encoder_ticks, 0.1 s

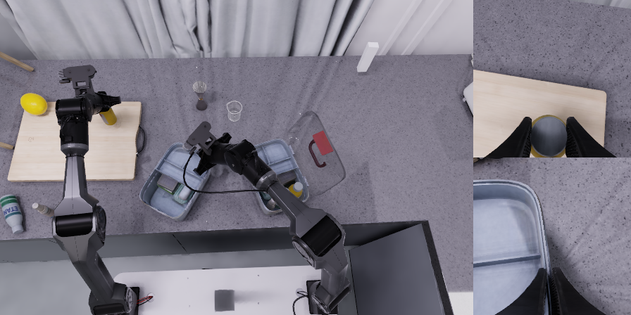R joints 38 111 -98 11 44 -20, 396 55 92, 36 49 -79, 79 -61 -1, 3. L joints 4 117 -123 2 61 -3, 541 346 156, 60 8 -79, 13 -99 -1, 25. Camera -1 0 1013, 38 -5 -92, -4 -100 4
2478,3310,933,2174,2547,1823,3,2097,3378,653,2072,2741,2012,25

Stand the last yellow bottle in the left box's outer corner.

2479,3319,918,2171,2569,1817,0,2020,3228,749,2149,2802,1897,0
